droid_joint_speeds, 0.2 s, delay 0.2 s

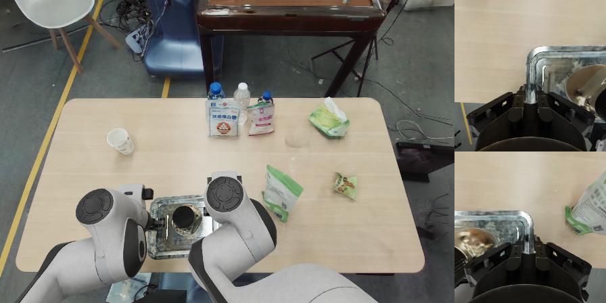R joints 22 -4 11 -154 -1 152 -15, 357 -20 127, 5 0 -100, 8 -100 0, 19. L joints 28 -24 -43 -170 -33 147 -34, 311 214 118, -1 -1 -100, 9 -100 1, 19. Camera 235 -34 895, 40 2 -92, 3 -100 -1

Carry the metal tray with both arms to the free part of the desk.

[0.11, 0.24, 0.06, 0.29, -0.14, -0.05, 0.27, 1.00, 0.30, 0.15, 0.15, 0.05, 0.17, 0.10, 0.26, 1.00]
